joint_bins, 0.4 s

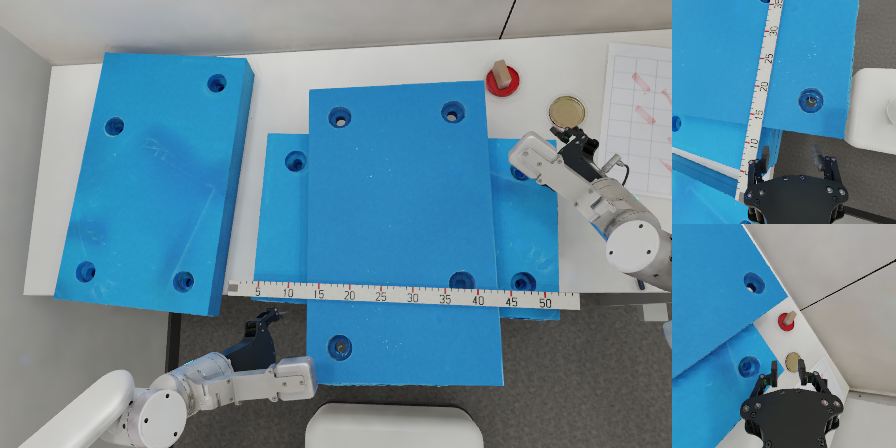R joints 74 36 -88 -57 36 23 15, 717 -246 182, 75 17 -64, 61 -53 58, 29. L joints -78 64 95 -108 -35 32 -35, 426 164 161, 29 -42 -86, -96 -17 -24, 62. Camera 460 4 894, 19 11 -98, 0 -99 -11

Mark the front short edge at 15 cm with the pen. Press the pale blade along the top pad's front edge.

116 155 139 104 147 131 118 104 124 127 127 142 126 112 109 152
